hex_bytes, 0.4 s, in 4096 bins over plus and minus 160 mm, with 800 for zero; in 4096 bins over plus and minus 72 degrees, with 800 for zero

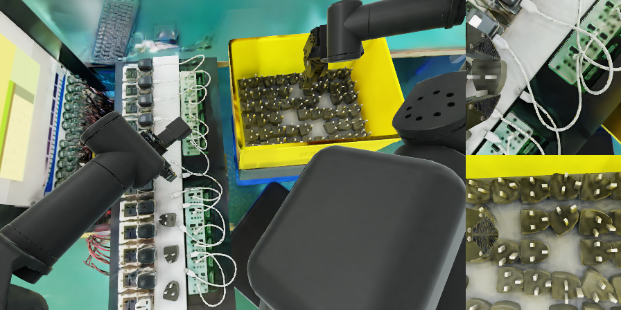R 261 793 472, 0 100 -1, 11 0 -99, 0. L -206 730 150, 0 100 3, 69 3 -72, 47. Camera 817, 0 97 26, 100 0 0

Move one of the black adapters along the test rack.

8786B2935800800800FFF7BB89E7D47FE7E8C35A92
